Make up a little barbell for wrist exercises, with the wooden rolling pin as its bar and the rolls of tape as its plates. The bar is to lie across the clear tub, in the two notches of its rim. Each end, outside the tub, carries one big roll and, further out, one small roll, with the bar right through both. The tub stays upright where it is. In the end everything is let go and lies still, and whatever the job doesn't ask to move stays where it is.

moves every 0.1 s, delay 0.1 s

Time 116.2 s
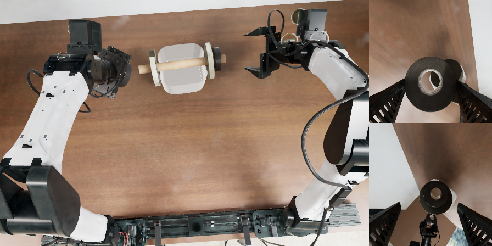C571 R543667364431560541510563423092 L451661342515588545541453579076

L495510527502497481490
L497511526502497482490
L502504517502499486490
L508503515503500488490
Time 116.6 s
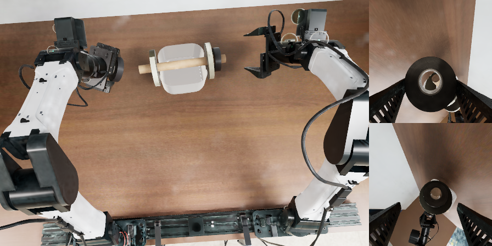C571 R543667364431560541510563423092 L445669349525586544526450583076

L511501515504500490490
L511503515503500490490
L509505512502500491490
L508500510503500493490
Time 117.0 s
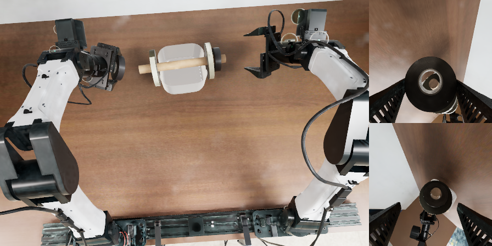C571 R543667364431560541509563423092 L446672353530584545521448583076

L510497509503501494490
L512496507503502495490
L514497507503502495490
L516498507503502496490
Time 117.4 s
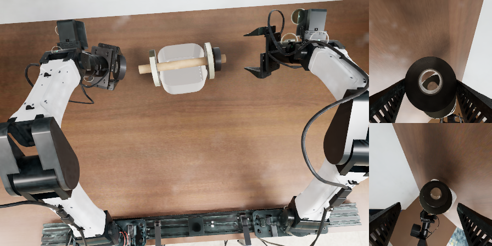C571 R543667364431560541509563423092 L447673354531583546519448583076

L518499506503502496490
L516499504502503496490
L516500501501503496490
L515501500501504497490
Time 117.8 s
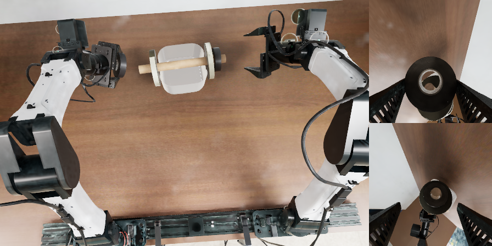C571 R543667364431560541509563423092 L447673355530582548517446582076

L515500500501504497490
L514500500501504497490
L514500500501504497490
L512500500501503497490
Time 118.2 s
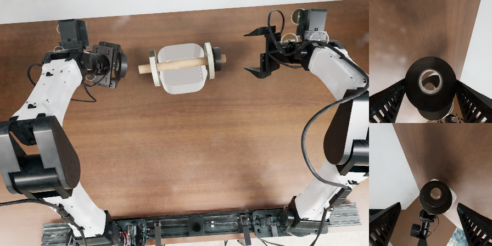C571 R543667364431560541509563423092 L448673356531582548517446582076

L508501499501502498490
L504502498
L502503497
L501502497
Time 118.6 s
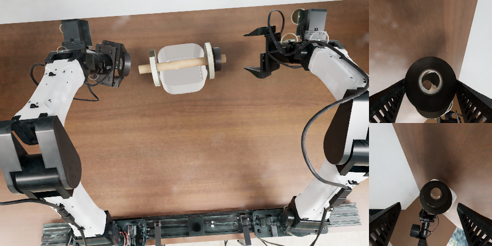C571 R543667364431560541509563423092 L450673356534581548518444581076

hold
hold
hold
hold
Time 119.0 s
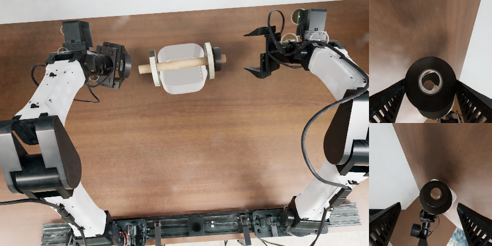C571 R543667364431560541509563423092 L451673355534581548517445582076

hold
L501498500
L503498500500501500490
L507498499
L510498499500503500490
L514499498500504500490
L515499497500504500490
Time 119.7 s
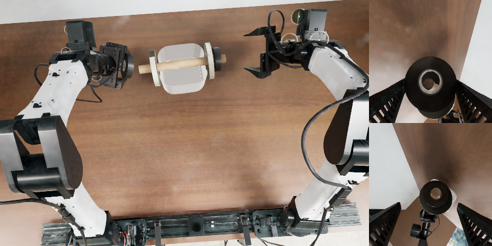C571 R543667364431560541509563423092 L454674355535581547519445581076

L516499497500504500490
L515500497500504500490
L512500498500503500490
L509501499499503500490
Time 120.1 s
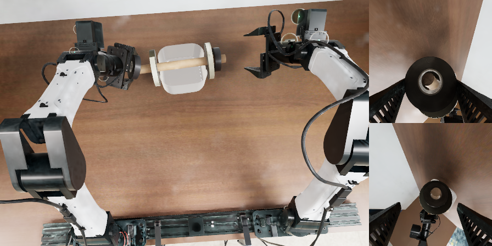C571 R543667364431560541509563423092 L458674354537581545522445581076

L506503500
L504504500
L502507500498501500490
L501509500
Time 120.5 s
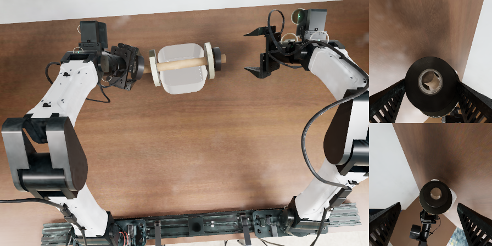C571 R543667364431560541509563423092 L460674354538581544524445580076

L501511500497501500490
L501513500497501500490
L501512500497501500490
L501510501
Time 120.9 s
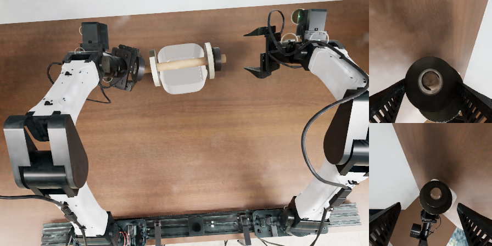C571 R543667364431560541509563423092 L461676354538582543524447581076

L501509501
L501509501
L501509501
L501509500
L501508500
L500508500498500500490
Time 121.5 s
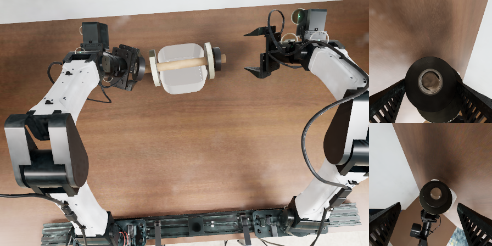C571 R543667364431560541509563423092 L461676354539582543524446581076

L501508500498500498490
L502507500
L502508500499500496490
L503508500499500494490
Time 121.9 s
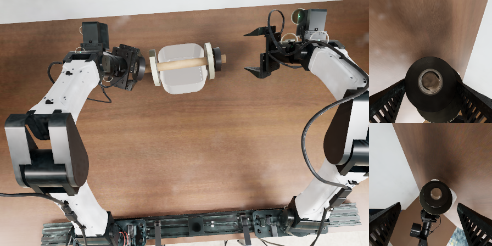C571 R543667364431560541509563423092 L461676355539581543524446581076

L503508499499500492490
L502508496498500491490
L502509495498500490490
L502509494498500490490
